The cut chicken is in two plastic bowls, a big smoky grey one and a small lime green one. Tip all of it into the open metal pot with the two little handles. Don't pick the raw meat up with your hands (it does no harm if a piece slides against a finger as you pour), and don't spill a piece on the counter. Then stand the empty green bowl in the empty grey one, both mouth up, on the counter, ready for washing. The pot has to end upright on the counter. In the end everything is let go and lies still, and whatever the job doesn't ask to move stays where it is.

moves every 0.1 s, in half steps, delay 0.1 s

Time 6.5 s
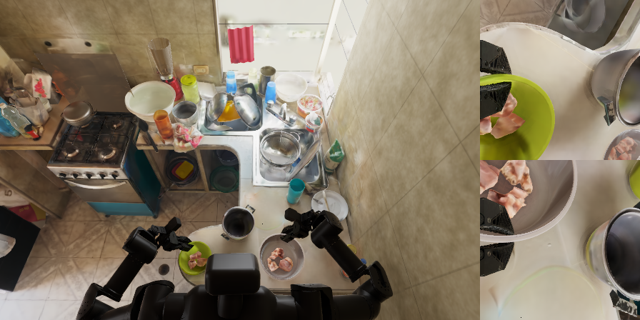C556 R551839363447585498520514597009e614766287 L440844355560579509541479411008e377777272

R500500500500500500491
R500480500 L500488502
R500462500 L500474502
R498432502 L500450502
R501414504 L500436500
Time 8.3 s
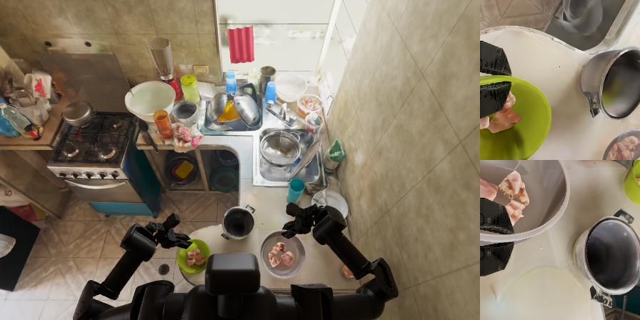C556 R551825363447585498519514597009e615761289 L440835355560580509542479411006e375775273

R454454552510496500491
R442440565513494502491
R433428572515492504491
R434426576515494504491
R430426577517492503491
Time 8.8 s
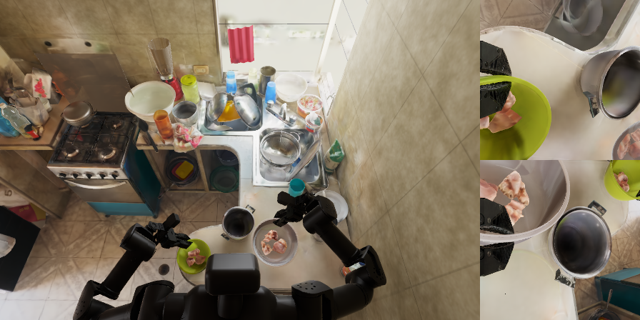C556 R539813376447585502516507599009e609764301 L440835355560580509541479411006e375775273

R428428577517492503491
R436440568515492504491
R443452558514492502491
R450462551513494502491
R465476532508496501491
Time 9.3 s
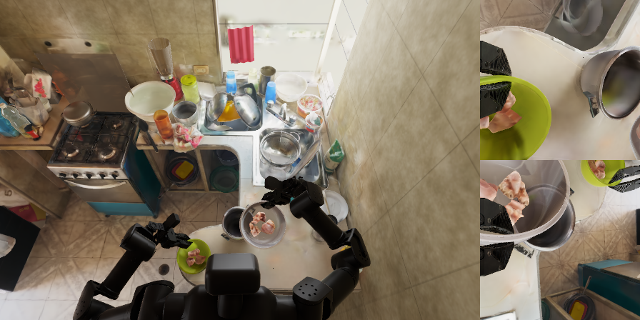C556 R525799392445583509509495599009e599763316 L440835355560580509541479411006e375775273

R465480534510496500491
R457480544513494502491
R446474552515492504491
R465482534508496501491
R463484535510496500491
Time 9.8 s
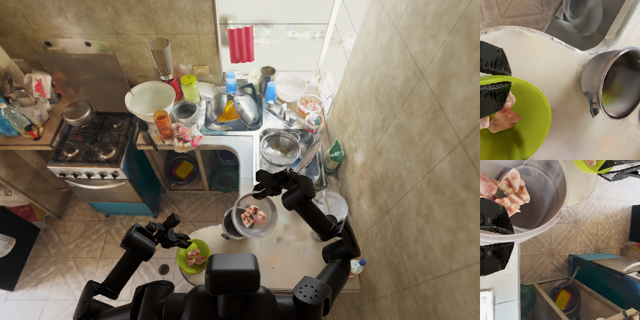C556 R515794401443581514505486599009e592762323 L440835356560580509542479411006e375775273

R455484546513494502491
R444480552515490504491
R463486533511494502491
R463488533511496502491
R455488544514494502491
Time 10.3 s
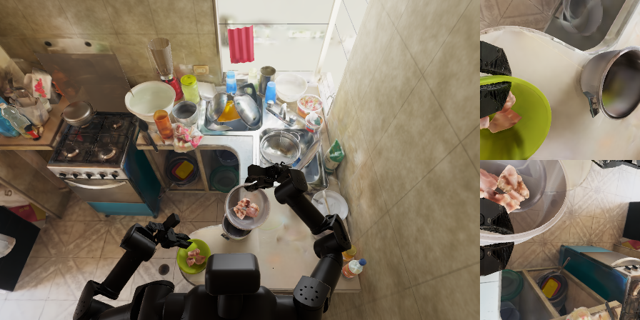C556 R506790411441579519500477597009e584761329 L440835355560580509542479411006e375775273

R442482551518490501491
R461486533512494500491
R461492533511494502491
R454496542515492504491
R449498543516492501491
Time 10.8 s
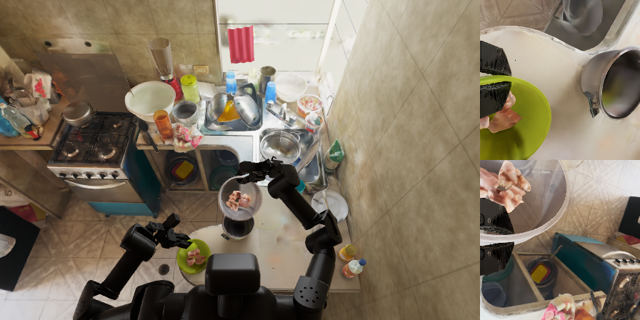C556 R495788421439575524494465594009e577760334 L440835355560580509542479411006e375775273

R461496531513494502491
R468498526511496502491
R474502525508496501491
R475504519508496501491
R478500516508496501491
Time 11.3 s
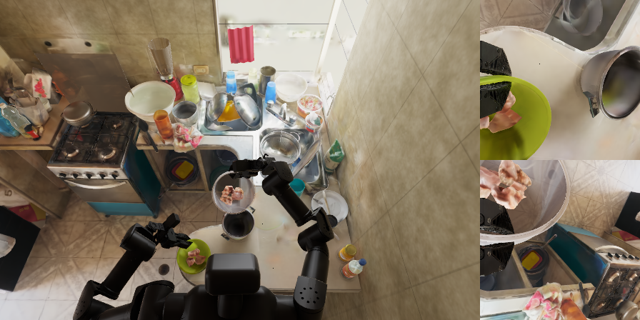C556 R487788428437572528490456589009e570759336 L440835355560580509542479411006e375775273

R482502513506496501491
R484502513
R486500513504498501491
R486498513506498501491
R486500513
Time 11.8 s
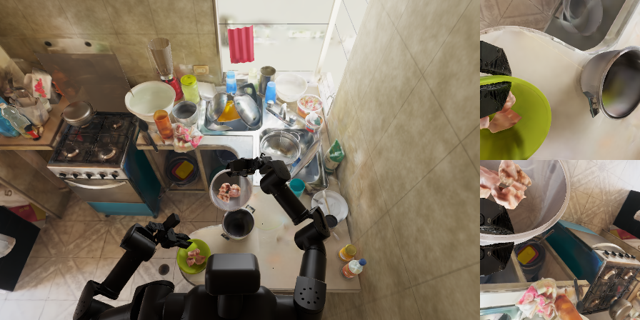C556 R484788431435570530488453587009e567758338 L440835355560580509542479411006e375775273

R489500508e499486506
R492498503e505488503
R503498504
R501498504
hold
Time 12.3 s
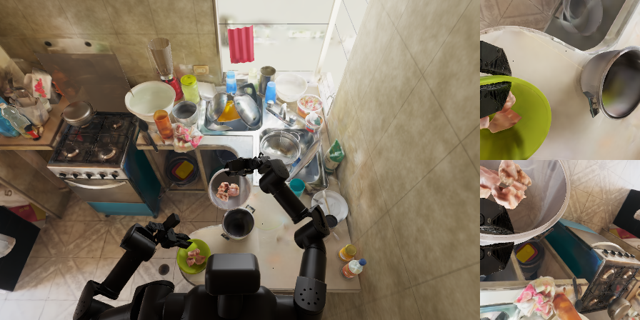C556 R482789432435570530488452587009e567757338 L440835355560580509542479411006e375775273

hold
hold
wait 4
R510492486510500500491
R522484472518500501491
R532480452525500504491
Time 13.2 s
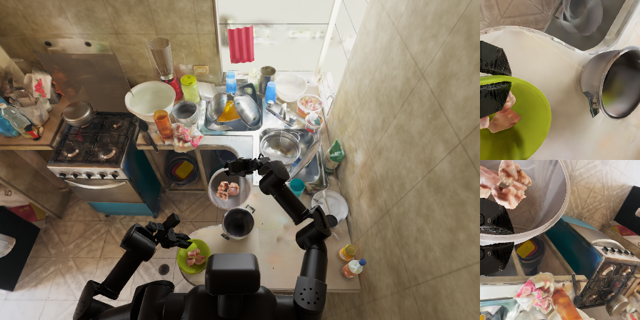C556 R482787431435568534488447584009e570759336 L440835355560580509542479411006e375775273

R539480443529502505491
R527492457519502505491
R524496453519502505491
R525486443528500507491
R522490450519498505491
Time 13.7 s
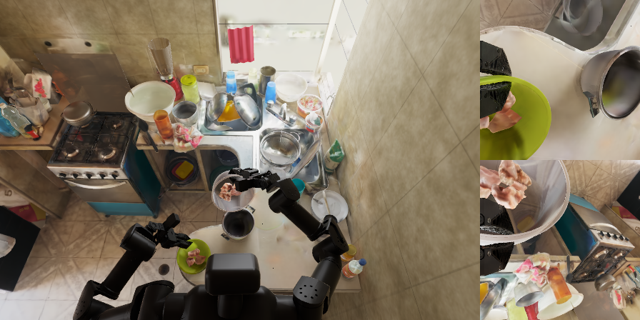C556 R488781419432555549492429570009e586767325 L440835355560580509542479411006e375775273

R524498449519500505491
R521486442530502509491
R516498451519500505491
R516506451517500503491
R520490448528500507491
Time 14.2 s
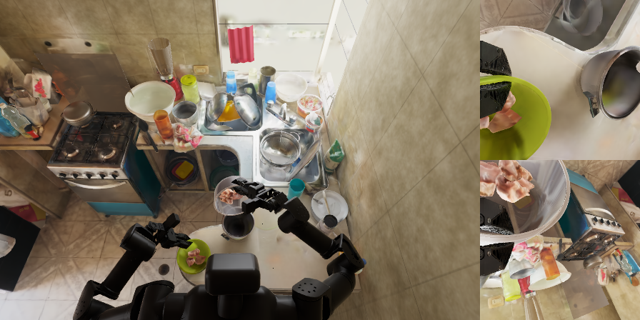C556 R492778407430540559497416554009e598771310 L440835355560580509542479411006e375775273

R519494436530498507491
R522504439525500506491
R520504440526500508491
R518508440526500508491
R519512442525500506491e528494436
